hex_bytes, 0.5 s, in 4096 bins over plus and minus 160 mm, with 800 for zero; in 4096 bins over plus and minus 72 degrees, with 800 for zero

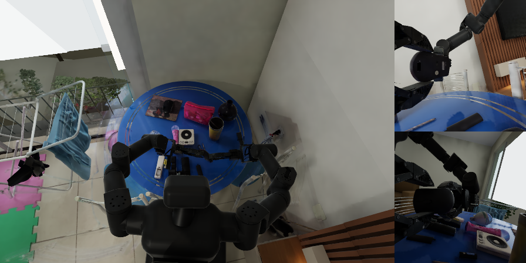R 102 1253 542, -99 9 -7, 7 96 26, 59. L 59 1251 556, 98 2 -21, 3 97 25, 66. Camera 1389, 2 87 49, 100 -2 0

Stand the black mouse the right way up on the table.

7FA7EE7FA8037FC7FF9227FF8087EE8007FA808342
